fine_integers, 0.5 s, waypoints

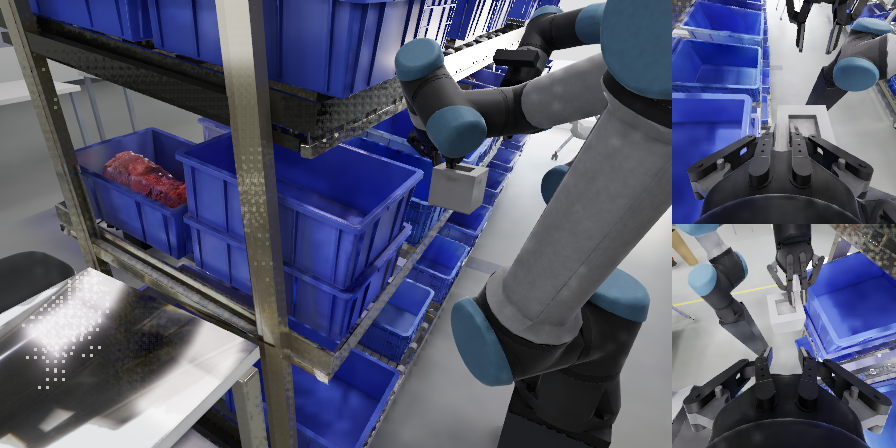R 248 -107 421, 11 65 -75, 97 -23 -5, 42. L 316 44 381, -3 -61 -79, -100 5 0, 20. Camera 61 903 708, 46 -75 -48, -86 -52 0
24845,-10734,42052,-20309,-15739,-7127,4235,31618,4427,38116,17892,-18835,6092,1962

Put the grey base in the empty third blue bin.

24206,-9249,41900,-18678,-17190,-7365,4230,31798,-2102,38383,17526,-19197,5855,44
